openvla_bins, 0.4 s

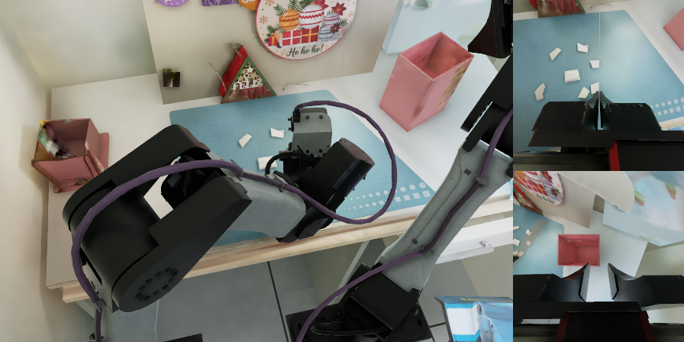R 389 -226 761, -48 -24 84, 82 -47 33, 37. L 82 7 792, 1 -42 91, 100 -4 -3, 2. Camera 706, 2 -53 -85

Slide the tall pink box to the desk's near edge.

124 127 136 133 125 130 108 104 134 124 127 119 116 0
